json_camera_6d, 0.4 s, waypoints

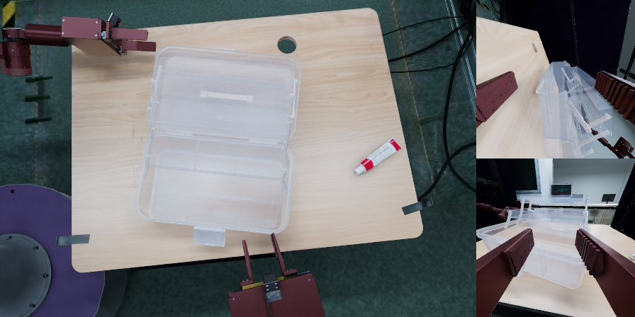R 41 164 792, -23 -92 31, 97 -23 6, 49. L -209 -267 936, 100 6 2, 2 3 -100, 92. Camera 946, 0 -25 -97
{"right": {"position": [0.041, 0.164, 0.792], "rotation": [-0.017, -0.313, -0.950, 0.972, -0.226, 0.057], "gripper": 0.049}, "left": {"position": [-0.209, -0.267, 0.936], "rotation": [0.058, -0.998, -0.030, 0.015, 0.031, -0.999], "gripper": 0.092}}

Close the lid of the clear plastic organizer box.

{"right": {"position": [0.041, 0.164, 0.792], "rotation": [-0.018, -0.311, -0.950, 0.973, -0.225, 0.056], "gripper": 0.050}, "left": {"position": [-0.222, -0.240, 0.930], "rotation": [0.103, -0.995, -0.007, -0.036, 0.003, -0.999], "gripper": 0.092}}
